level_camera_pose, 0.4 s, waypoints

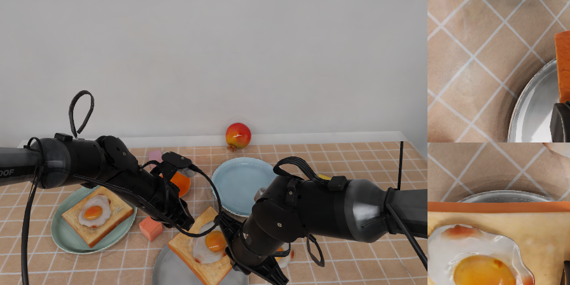R 48 480 203, -16 98 11, 69 19 -70, 0. L -48 470 277, 52 86 5, 64 -35 -69, 0. Camera 544, 0 68 73, 100 -1 0
R512620301484598511569519430000 L488617319552586505564465431000

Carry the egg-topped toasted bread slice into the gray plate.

R505617298477596518564529429000 L488618309554584498559460429000
